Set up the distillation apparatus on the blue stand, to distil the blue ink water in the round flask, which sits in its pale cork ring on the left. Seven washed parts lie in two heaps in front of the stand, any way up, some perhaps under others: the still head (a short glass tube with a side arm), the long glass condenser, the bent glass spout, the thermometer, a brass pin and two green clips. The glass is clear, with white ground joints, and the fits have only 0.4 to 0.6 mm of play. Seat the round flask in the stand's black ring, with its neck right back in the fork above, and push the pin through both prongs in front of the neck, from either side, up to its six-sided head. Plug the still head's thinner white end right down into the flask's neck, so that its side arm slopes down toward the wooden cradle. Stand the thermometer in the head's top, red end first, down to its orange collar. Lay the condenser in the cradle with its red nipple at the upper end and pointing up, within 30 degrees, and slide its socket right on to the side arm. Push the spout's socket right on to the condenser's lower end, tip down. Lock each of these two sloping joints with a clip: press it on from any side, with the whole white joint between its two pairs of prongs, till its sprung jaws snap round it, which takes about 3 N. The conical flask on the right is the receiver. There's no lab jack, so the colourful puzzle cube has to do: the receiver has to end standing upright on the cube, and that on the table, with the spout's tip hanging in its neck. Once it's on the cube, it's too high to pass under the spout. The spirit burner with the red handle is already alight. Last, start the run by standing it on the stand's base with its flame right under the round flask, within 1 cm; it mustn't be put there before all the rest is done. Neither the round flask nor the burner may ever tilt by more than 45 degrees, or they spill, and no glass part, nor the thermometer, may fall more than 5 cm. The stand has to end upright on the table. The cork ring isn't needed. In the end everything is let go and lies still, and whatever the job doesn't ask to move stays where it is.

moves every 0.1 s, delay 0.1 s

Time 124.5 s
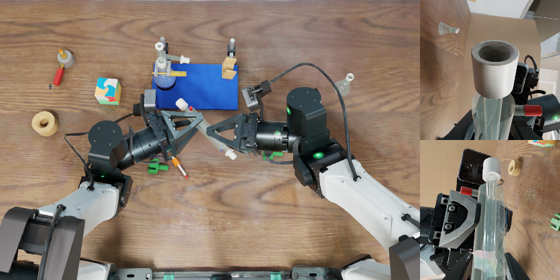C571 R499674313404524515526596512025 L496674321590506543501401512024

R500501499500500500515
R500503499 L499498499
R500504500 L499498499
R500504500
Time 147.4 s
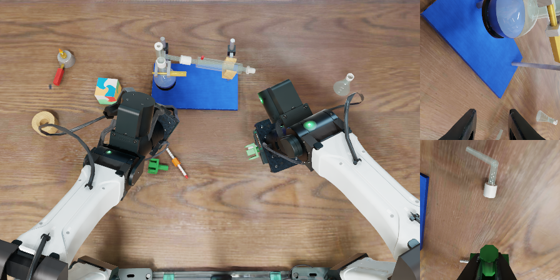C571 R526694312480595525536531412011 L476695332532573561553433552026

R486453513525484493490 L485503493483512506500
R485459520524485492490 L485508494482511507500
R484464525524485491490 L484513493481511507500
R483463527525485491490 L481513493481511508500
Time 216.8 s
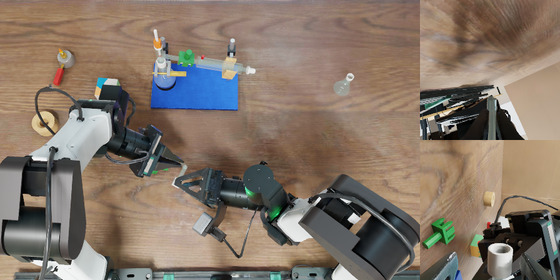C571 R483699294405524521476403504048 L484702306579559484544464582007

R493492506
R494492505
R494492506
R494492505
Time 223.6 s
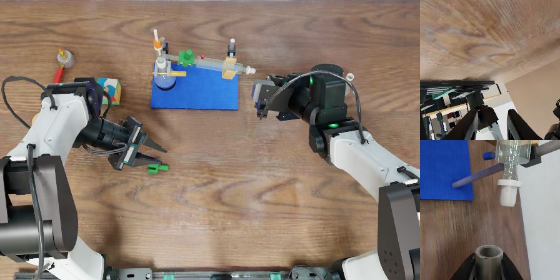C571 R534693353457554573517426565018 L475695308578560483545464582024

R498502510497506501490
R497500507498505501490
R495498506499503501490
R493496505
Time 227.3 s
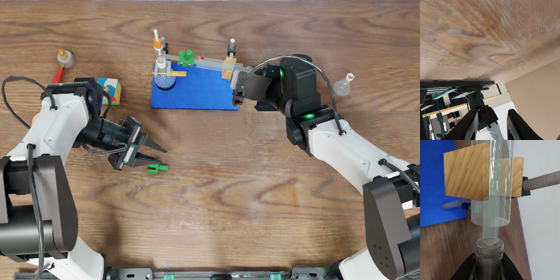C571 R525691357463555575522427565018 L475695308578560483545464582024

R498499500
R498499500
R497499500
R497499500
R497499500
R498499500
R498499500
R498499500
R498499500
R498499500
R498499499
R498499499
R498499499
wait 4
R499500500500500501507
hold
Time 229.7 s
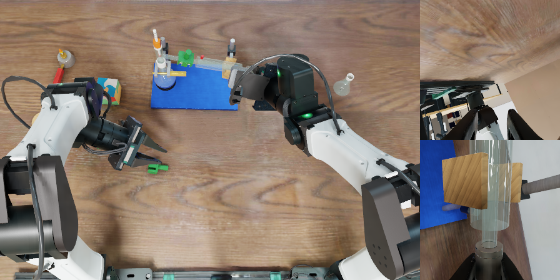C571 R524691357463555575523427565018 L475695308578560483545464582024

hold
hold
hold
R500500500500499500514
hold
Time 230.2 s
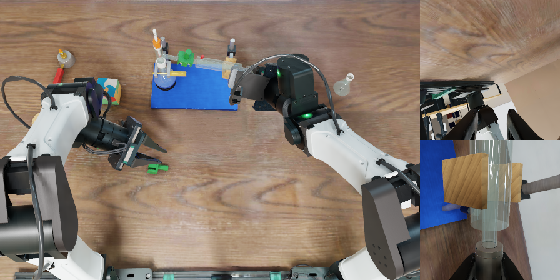C571 R524691357463555574522427565021 L475695308578560483545464582024

R502500501501501499496
R504500502501502498489
R505501502501503498494
R505501502500503498500
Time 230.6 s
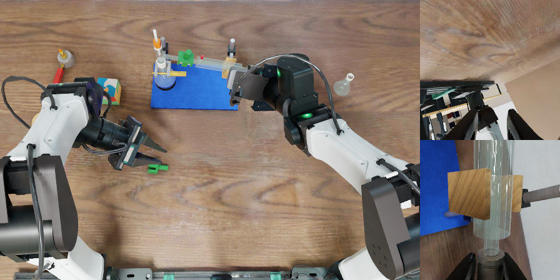C571 R522690357460555574522428566021 L475695308578560483545464582024

R505502501500503498500
R504501501
R503501500500501499540
R502501500500501499540
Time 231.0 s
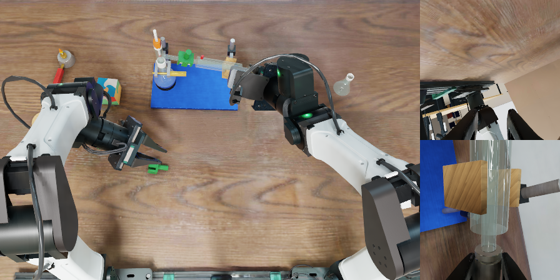C571 R523690357462555575522427565031 L475695308578560483545464582024

R501501499500500500535
R500501499500500500517
R500501499500500500508
hold
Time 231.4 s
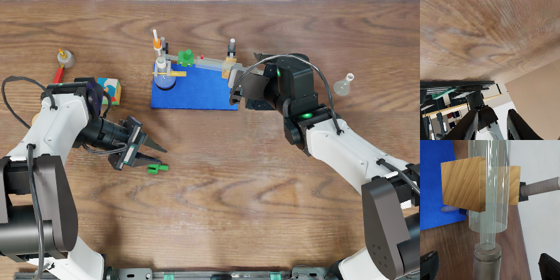C571 R524690357463555575522427564076 L475695308578560483545464582024

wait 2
R500499497
R500497494
R500497495
R501497495
R502497495
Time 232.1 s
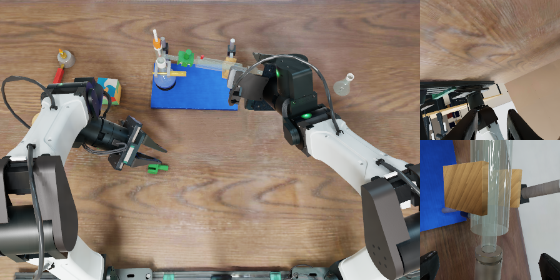C571 R523690357463555575522427565076 L475695308578560483545464582024

R502497495
R502497495
R502497495
R502497496
R501498497
hold
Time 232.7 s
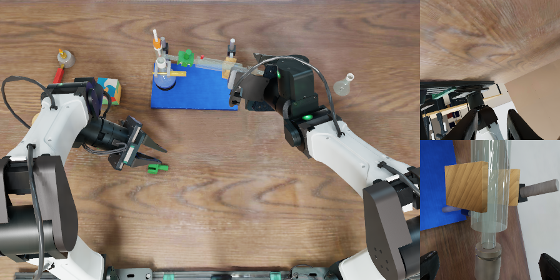C571 R523689357463554575522426564076 L475695308578560483545464582024

hold
hold
hold
hold
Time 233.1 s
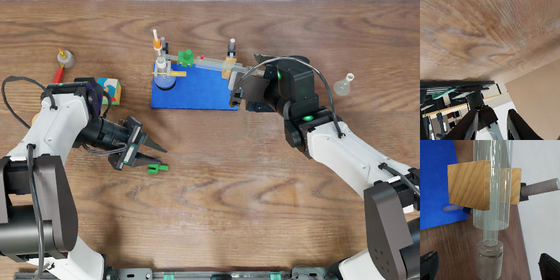C571 R524690356463555575522427564076 L475695308578560483545464582024

L500498500501500500500
L500495500503500500500
R501497495 L492493501508502505500
R501493491 L483491502514505511500
R501488487 L475489503519507516500
R500485486 L471488503522509519500
R496487482498498502500 L469490503522510520500
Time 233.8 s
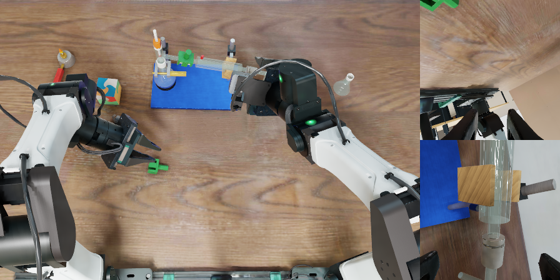C571 R524687352463555575521427565076 L470692309572569489551458575024

R492489479496497503500 L468492503522511521500
R484497475493495506487 L468497500520511521500
R477503473490494508487 L468500496519512522500
R472516473486493509479 L470500496517511520500
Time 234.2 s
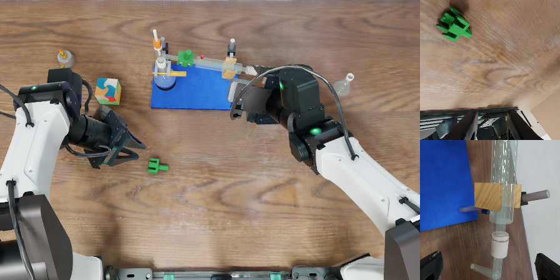C571 R522684345460558571521430568067 L463690309560580497562456564024

R471524475484493510485 L472500497516510519500
R472526478484494509493 L475501496514508517500
R470529476482493510485 L475501496514508517500
R468532474480493510485 L474500496514508518500
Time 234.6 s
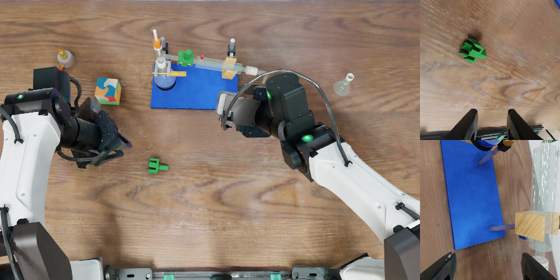C571 R512689337450563559521442579042 L455689310546588508575456550024

R472530477482493509493 L477500497512508516500
R470528476482493509500 L477500497512508517500
R468528475482492510500 L475500497513508517500
R471525478484493509500 L478500496511507515500
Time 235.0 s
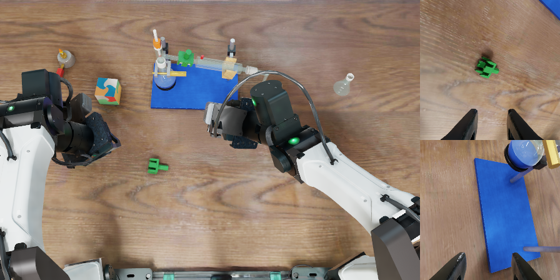C571 R505694330442566548520455587035 L449687311537591517582460541024

R471525477483493510500 L477499496512507516500
R470525475483493510500 L476499497512508517500
R472524476484493509500 L478499496511507516500
R472526474482493509500 L477499497511507516500
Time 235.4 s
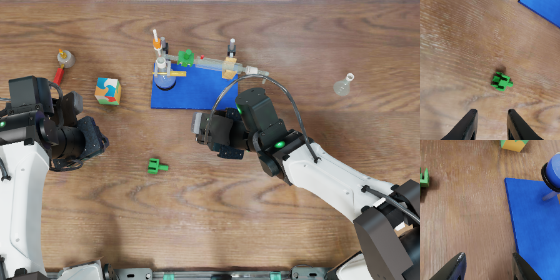C571 R496699324433566535517468593035 L443686312527592528589465531024

R470526473481493510500 L476499497512508517500
R473525475482493508500 L478500497510507516500
R473527473481492508500 L477498497511507517500
R473525474482493509500 L477498497512507517500
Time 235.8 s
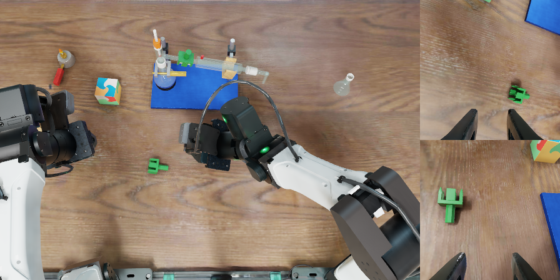C571 R487705317426564521513483598035 L437684313517591539594473521024

R477521478485494508500 L480499496510506515500
R480522480486494506500 L481498496511508515500
R483522483487495504500 L482499498511508514500
R485522486489496503500 L484499497510508513500
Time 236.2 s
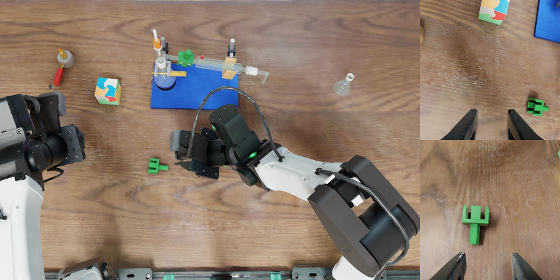C571 R481710311421560510509495600035 L431682314509586550598482513024

R488516492492497503500 L487498498508507512500
R491510497495498502500 L489498498507506510500
R493508500497499502500 L491499499506505509500
R493507501 L492500498505504508500
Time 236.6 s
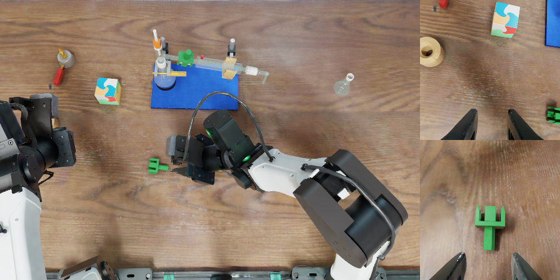C571 R478714308420560505507501600035 L426681315503581558599492507024

R493507501 L493500498504504507500
R494509501 L493499498504504507500
R493509501499499501500 L493499499504504507500
R493507502 L496500498503503506500
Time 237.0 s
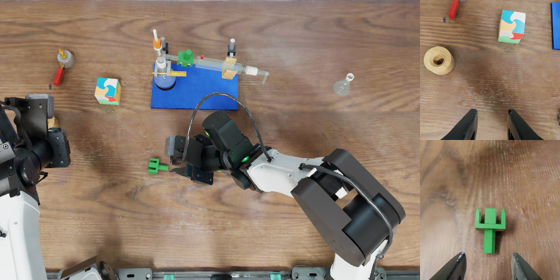C571 R478714309420559505507501600035 L423680315500579561600497504024

R495507502 L498502497502502504500
R496507502 L500502497501502503500
R496507503 L500502497
R496507503 L500502497
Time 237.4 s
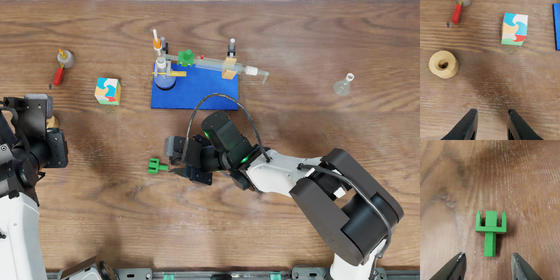C571 R477714308419559505507500600035 L422679316499578562600500503024

R496505503 L500502497
R496499503 L500502498
R497496502
R498497501
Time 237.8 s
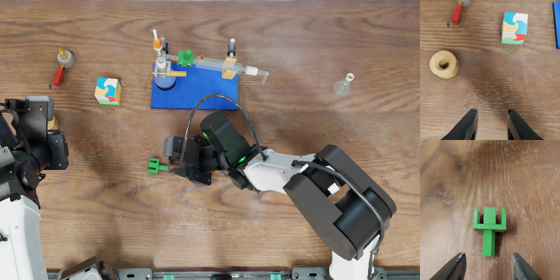C571 R476716309420559505507501600035 L422680315498578563600501502024

hold
hold
hold
hold
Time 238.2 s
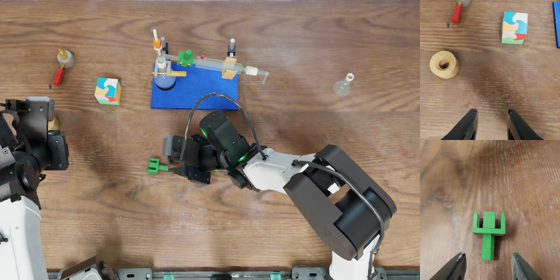C571 R476716309419559504506501600035 L422680315498578563600501501024

hold
R500503502500501499500
R499506503500502498500
R498507503501502498500
R498508503501502498500
R497508502
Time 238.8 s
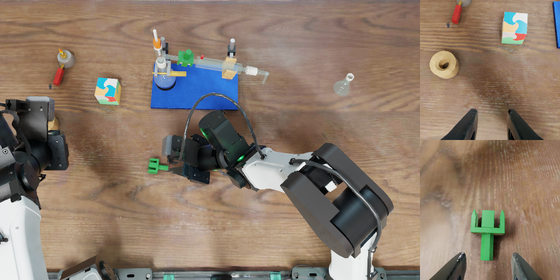C571 R476717309419559504507502600035 L422680315498578563600501501024

R497507501
R497507501
R496508501500502498500
R497507501
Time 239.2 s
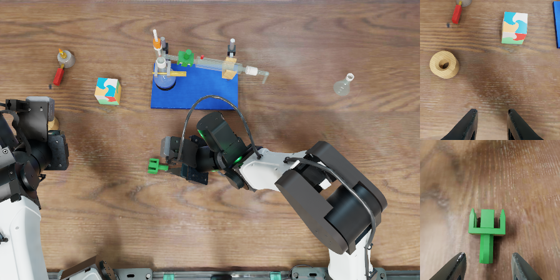C571 R475719309420559505507502600035 L422680315498578563600501501024

R497508501
R497508502
R497507502
R497507501
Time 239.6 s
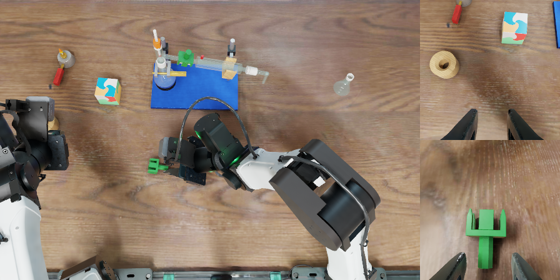C571 R473722310420560505508503600035 L422680315498578563600501501024

R496507501
R497507501
R497508499500500499500
R497508498
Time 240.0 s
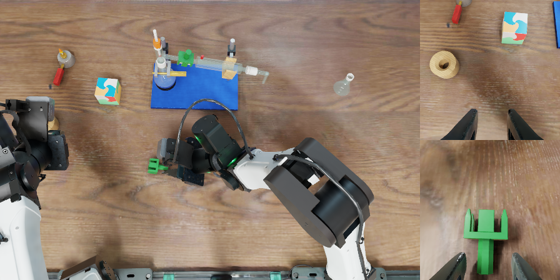C571 R472723310420560505508502600035 L422680315498578563600501501024

R496506498
R497504497
R498502499
hold
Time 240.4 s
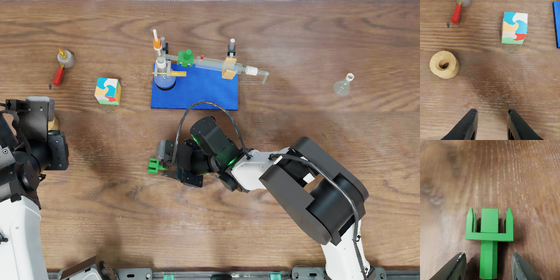C571 R472725309420560504507503600035 L422680315498578563600501501024

hold
hold
hold
hold
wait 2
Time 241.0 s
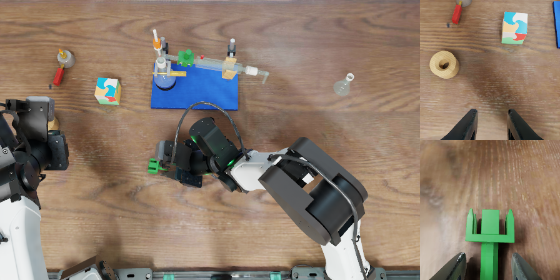C571 R471725309420560504507502600035 L422680315498578563600501501024

hold
hold
hold
R500500499499499500465
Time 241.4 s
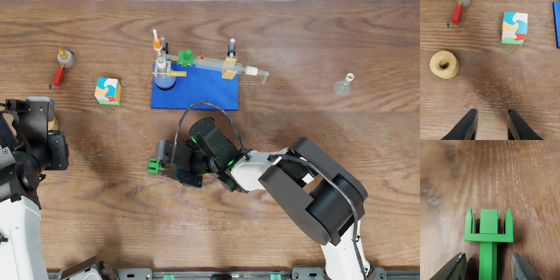C571 R471725309420560505508502600035 L422680315498578563600501501024

R500500499499499500465
R500500499499499500489
R501500499499499500490
R501501499499499500490
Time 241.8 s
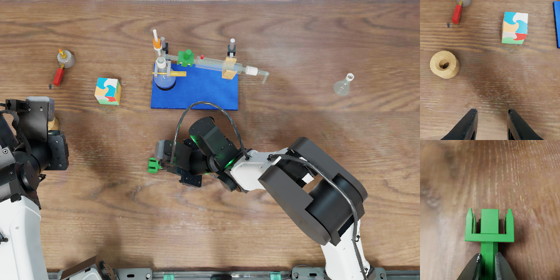C571 R471725309420560505508502600011 L422680315498578563600501502024

R501500499499499500490
hold
hold
hold
hold
